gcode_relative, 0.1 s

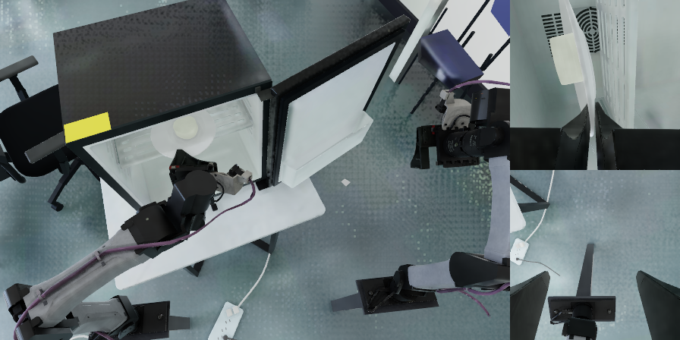R 278 -446 312, 48 0 -88, -2 -100 -1, 87. L 325 175 374, 97 -4 -25, -25 3 -97, 4. Camera -46 41 965, 46 -5 -88, -10 -99 0

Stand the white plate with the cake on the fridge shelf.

T2 G91 G1 X11.2 Y4.2 Z-2.7 A-0.2 B-0.1 C1.8 S0.0
